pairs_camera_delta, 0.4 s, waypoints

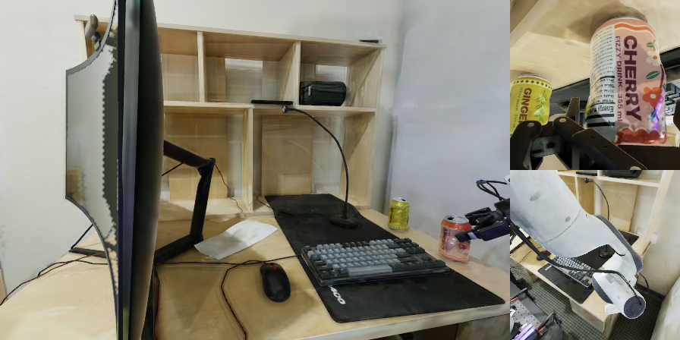R 589 186 604, -62 55 56, -60 12 -79, 88. Camera 355, 1 -99 -16

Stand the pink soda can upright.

position x=+28 y=-32 z=-25 rotation rx=+0.0 ry=+0.2 rz=+0.0
